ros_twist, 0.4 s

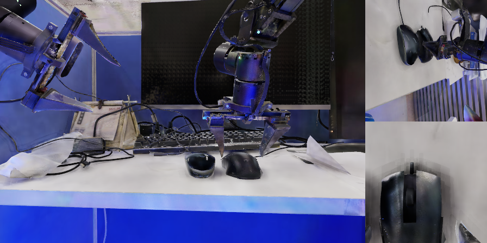R 437 -132 43, 31 1 -95, 4 -100 0, 75. L 353 125 163, 38 -79 -48, -14 -56 82, 87. Camera -29 -10 120, 100 0 -4, 0 -100 1

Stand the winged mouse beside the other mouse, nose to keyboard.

right_twist: {linear: {x: -0.060, y: 0.025, z: 0.174}, angular: {x: 0.00, y: 0.00, z: 0.00}}
right_gripper: {position: 0.076}
left_twist: {linear: {x: 0.000, y: 0.000, z: 0.000}, angular: {x: 0.00, y: 0.00, z: 0.00}}
left_gripper: {position: 0.088}
